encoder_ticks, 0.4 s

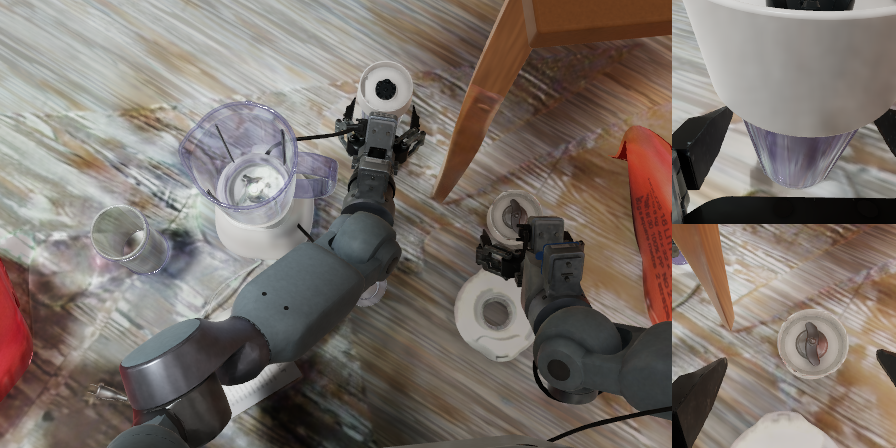R joints -45 30 -53 109 78 10 50, 338 -254 132, 62 -3 -79, -5 -100 0, 101. L joints 37 -92 42 -38 -47 -14 -28, 572 -90 57, 85 -22 -48, -25 -97 0, 91. Camera 140 31 1333, 19 -2 -98, -10 -99 0
1532,2386,1449,3290,2930,2160,2615,101,2466,1007,2529,1617,1510,1894,1724,91

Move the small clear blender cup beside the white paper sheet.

1531,2378,1448,3315,2927,2157,2630,101,2441,1009,2588,1626,1451,1883,1720,51
